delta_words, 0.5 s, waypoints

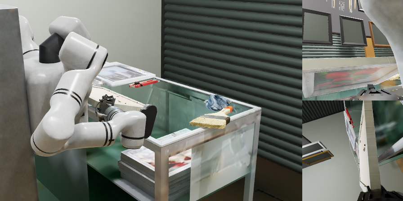R -162 409 1161, -36 10 93, -25 95 -20, 22. L -308 463 1309, 93 -28 24, 28 10 -96, 0. Camera 494, 0 32 95, 100 0 0

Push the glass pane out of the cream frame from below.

R right 1 up 2 tipaway 0 close 22 L right 46 up 26 away 8 tipaway 5 tipright 4
